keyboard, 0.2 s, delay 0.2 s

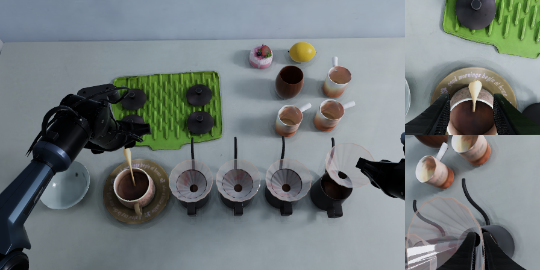R 317 696 258, -23 79 57, 87 43 -24, 6. L -218 700 332, -4 97 23, 98 0 18, 41. Camera 862, -4 90 44, 100 4 0

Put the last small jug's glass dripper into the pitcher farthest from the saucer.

R> a1 f1 s6 x6 L> x1
